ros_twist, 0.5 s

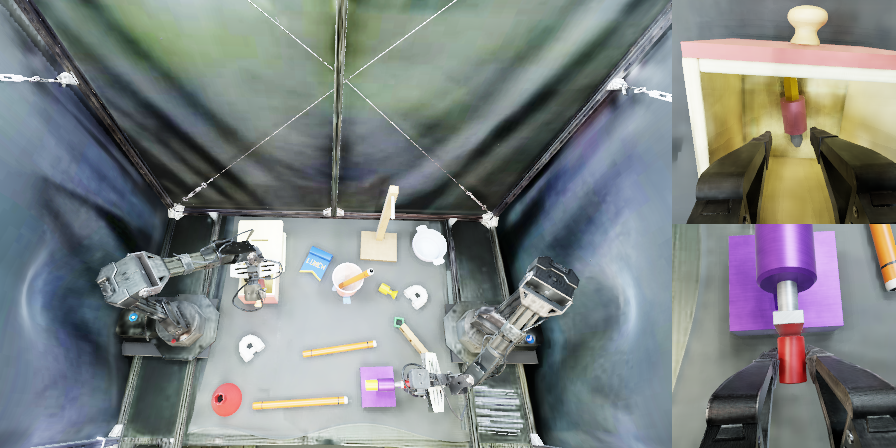R -161 -224 71, -3 64 -77, 100 4 -1, 18. L 156 239 52, -9 -2 -100, -13 99 0, 30. Camera -228 11 1225, 45 -1 -89, 2 -100 3

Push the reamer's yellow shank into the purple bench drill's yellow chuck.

right_twist: {linear: {x: 0.000, y: 0.000, z: 0.000}, angular: {x: 0.00, y: 0.00, z: 0.00}}
right_gripper: {position: 0.000}
left_twist: {linear: {x: 0.000, y: 0.000, z: -0.014}, angular: {x: 0.00, y: 0.00, z: 0.00}}
left_gripper: {position: 0.030}
